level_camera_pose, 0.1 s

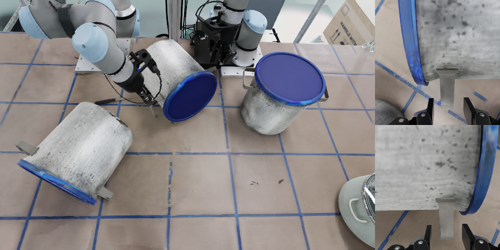R -99 607 454, 36 92 18, 55 -5 -83, 40. L 147 582 620, -11 98 -14, -56 5 83, 40. Camera 795, 5 87 49, 100 -6 0
R475652364536592518555495417040 L537645405489598486444505583040

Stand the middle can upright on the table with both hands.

R476655364536592518555495417040 L536648405488598486444505583040
